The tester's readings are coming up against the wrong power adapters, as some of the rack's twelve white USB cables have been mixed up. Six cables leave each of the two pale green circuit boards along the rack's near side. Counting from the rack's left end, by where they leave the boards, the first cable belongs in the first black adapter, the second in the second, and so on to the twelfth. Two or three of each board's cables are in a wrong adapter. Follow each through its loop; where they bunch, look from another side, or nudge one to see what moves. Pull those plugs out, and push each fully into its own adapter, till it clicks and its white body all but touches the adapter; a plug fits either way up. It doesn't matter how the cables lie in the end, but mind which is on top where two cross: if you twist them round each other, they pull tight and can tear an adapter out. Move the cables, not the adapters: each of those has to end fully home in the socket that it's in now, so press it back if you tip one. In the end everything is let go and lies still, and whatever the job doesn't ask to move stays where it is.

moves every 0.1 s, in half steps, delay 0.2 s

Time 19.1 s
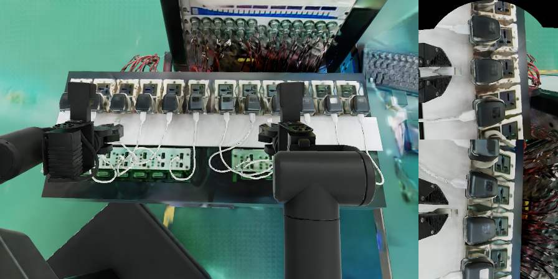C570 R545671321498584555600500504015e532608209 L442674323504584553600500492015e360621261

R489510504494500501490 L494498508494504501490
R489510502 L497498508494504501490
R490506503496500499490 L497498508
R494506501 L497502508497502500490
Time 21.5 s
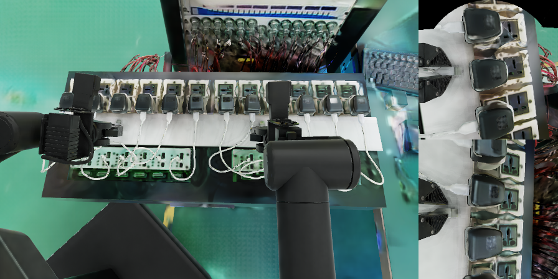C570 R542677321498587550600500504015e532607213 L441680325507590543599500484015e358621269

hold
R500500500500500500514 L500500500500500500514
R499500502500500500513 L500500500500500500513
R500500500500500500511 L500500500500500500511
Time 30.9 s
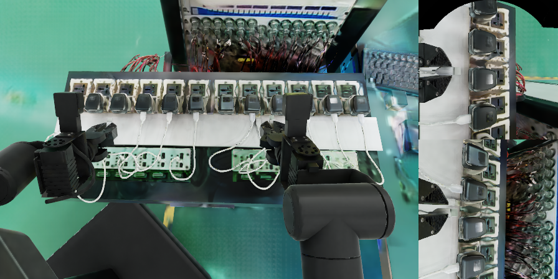C570 R545663319497574567600501504015e538602196 L440670322501577564600499499015e358617255

R518508496498500499490 L508504503
R515508497 L506502502
R514506498 L506502502
R512504497 L503502502
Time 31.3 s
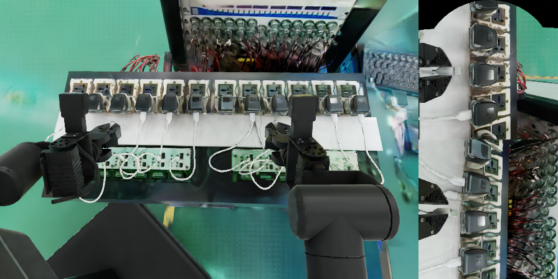C570 R548664319497574567600501504015e538602196 L442671322501577564600499499015e360619255

R510506500 L502502504
R509508502 L501502506
R508508503 L500502507
R505506504 L500502507
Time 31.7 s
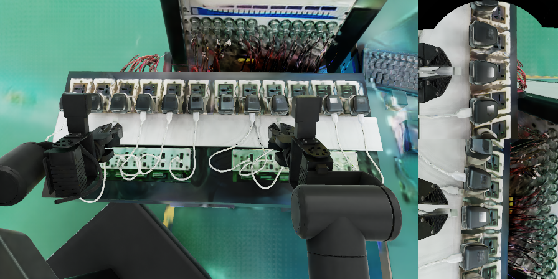C570 R550665319497575567600500504015e538602196 L443671322501577564600499499015e361619255

R506506505 L501502508
R505508504 L501502508
R506508505 L501502508
R505508504 L500502507
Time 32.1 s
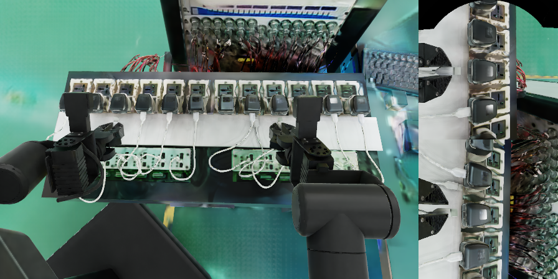C570 R551667319497575567600500504015e538602197 L443671323501577564600499499015e361620256

R505508504 L500502507
R505506504 L500502507
R503504502 L501502506
hold
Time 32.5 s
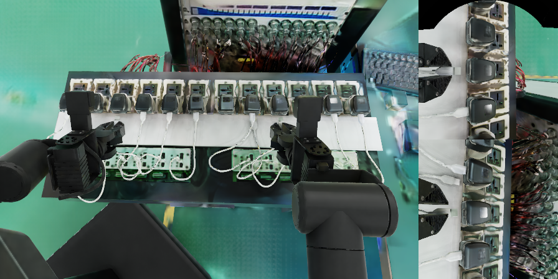C570 R552668320497575567600500504015e538602198 L444672324501577564600499499015e362620256

hold
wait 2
R500500503501498498490 L498500503
R499500504 L496500505
R499500504 L497500508
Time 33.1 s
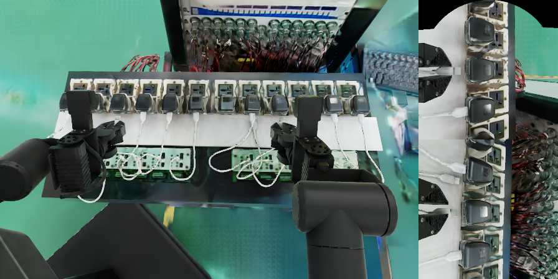C570 R552668321497574567600500504015e538602199 L444672324501577564600500499015e362621257

R500500507 L497498510
R500500507 L499498512
R500500507 L500498513
R500500507 L500498513
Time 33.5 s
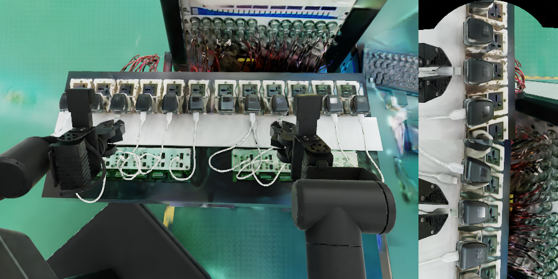C570 R552668322497574567600500505015e538602199 L443672325501577564600500499015e362621257

R500498507 L499498512
R499498504 L500498507
L499498504
L499498504
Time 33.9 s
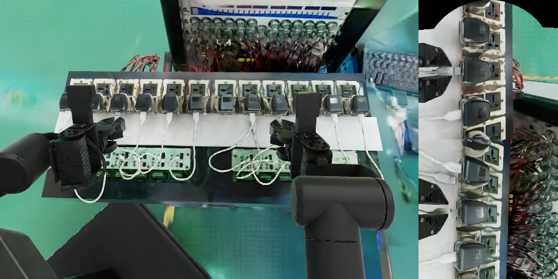C570 R552669323497574567600500505015e538602201 L443672327501577564600500499015e362621258

L499498504
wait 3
R501500506 L498500506
R501500508 L498500509
R500500507 L500500510
R500500507 L499500512
R498500509 L499502512
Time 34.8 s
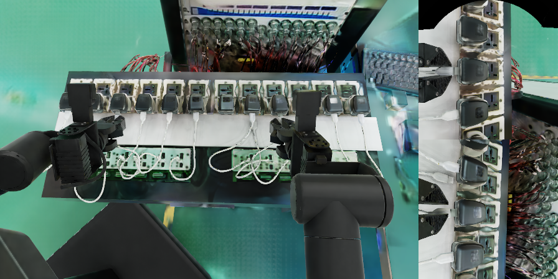C570 R552669324497574567600500505015e538602202 L444672328501577564600499499015e363622259

R498500509 L499502512
R498500509 L497502513
R498502509 L499502512
R498502509 L497502510e499504517
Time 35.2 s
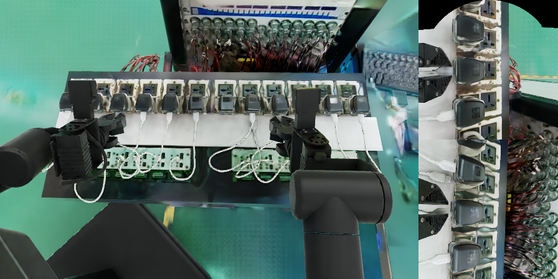C570 R552669325497574567600500505015e538603203 L444672330501577564600499499015e363622260

R500500500 L500500500
L500500500500500500490
hold
hold
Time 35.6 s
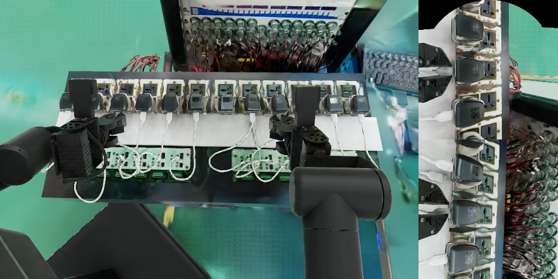C570 R552669326497574567600500505015e537603204 L444672330501577564600499499014e363623261

hold
hold
R500500500500500500516 L499500502500500500514
R500500500500500500516 L499500502500500500514
R500502500500500500514 L500500500500500500512
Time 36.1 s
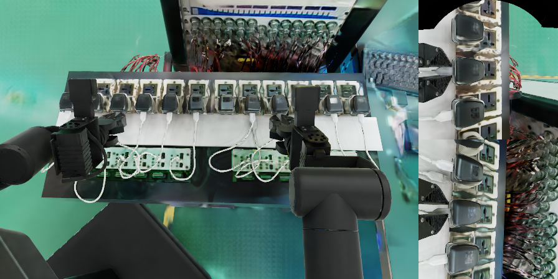C570 R552669326497574567600499505015e537603204 L444672330501577563600499499015e363623261

R502504497500500500506 L502500497500500500505
R502484491 L502474491
R501466486 L501446488
R494464491 L501448486500504497500
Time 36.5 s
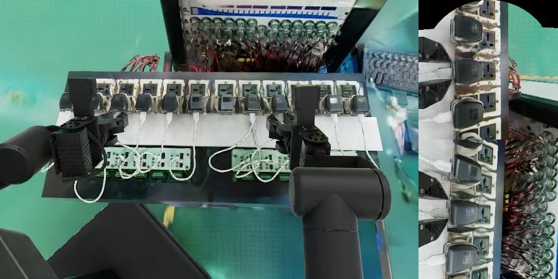C570 R552668326497574567600500505029e538602204 L443671330501577564600500499027e362622261

R488474496 L498466483500506497500
R479484494500502500500 L489478482
R478488493 L489478482500506500500
R484492495 L494484485
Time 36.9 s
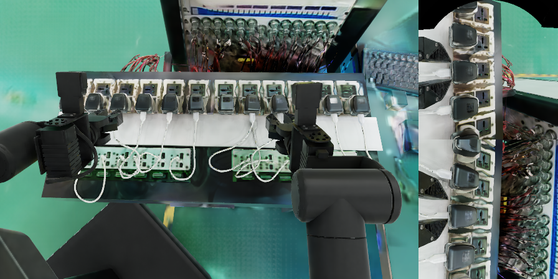C570 R550662324497574567600499505029e539601201 L443663328502577564600499497027e361621261

R485496496 L489494482500508500500e479478479
R480500497 L483500477500510500500e468468476
R474502498500502500500 L475502473499510502500
R471502498 L475502476499510502500
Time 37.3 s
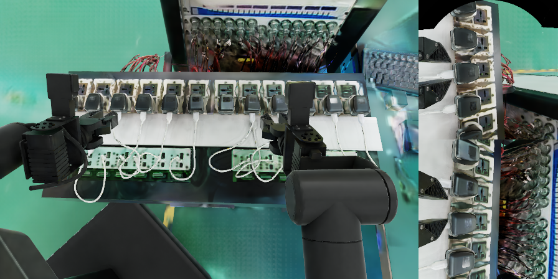C570 R546661323498574567600499504029e538602200 L441660325506576564600499492027e357618260

R471502498 L478502476500512500500
R473502499499502502500 L477502475502512501500
R480502500 L483502479500508500500e473464487
R483502502 L484502478500508500500e474464485
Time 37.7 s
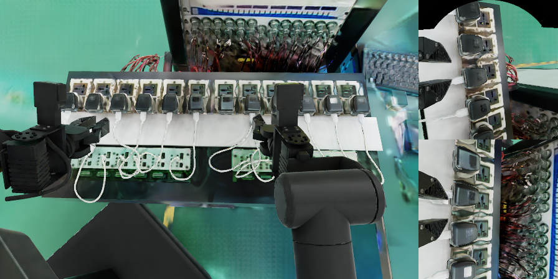C570 R542661323499574567600499503029e537604200 L437660321511576564599499484027e348610259

R486504502 L479502479500508500500
R480506503 L477504475499512502500
R479508501 L477502475499512502500
R479508501502502501500 L477502475500510500500
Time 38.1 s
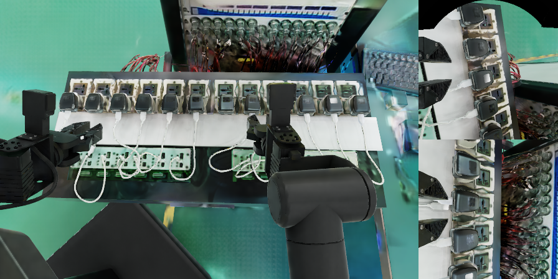C570 R539662323499575567600499502029e536605200 L434660317515575564598499478027e341602258

R480508503 L477502475500510500500
R483504502 L483504477499508502500
R492506504 L483504479499508502500
R496508505 L483502477500510500500
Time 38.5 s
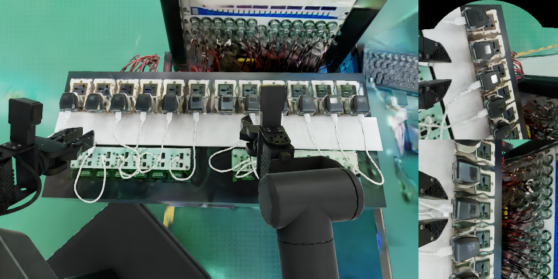C570 R535663323500574567600500501029e534607201 L430660313520575563596499471027e335592260

R498512506 L477504475500512503500
R496514505 L475506471499512502500
R496512505 L476504472499512502500e479452531
R496512505 L475506473500512503500e482456534
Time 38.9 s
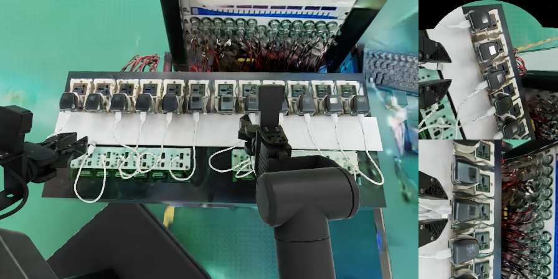C570 R535664324500574567600500501029e533608201 L427660310524574562593499464027e331584263

R498510503 L483506479499508502500
R498512503 L486514482499506502500
R498512506 L490518487
R495514506 L488520489499506502500
